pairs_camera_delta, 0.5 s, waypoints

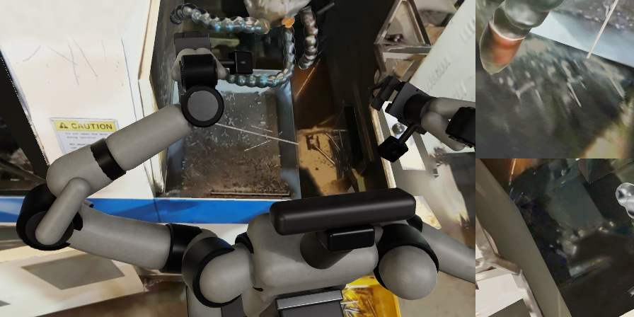R 315 -123 774, -24 -32 92, -86 -36 -35, 89. L -94 -178 770, -15 -7 99, 7 99 8, 89. Camera 965, 7 -48 -87

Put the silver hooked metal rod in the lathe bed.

R: position x=-12 y=-28 z=+34 rotation rx=-4.8 ry=-4.8 rz=-5.4 grip=+1
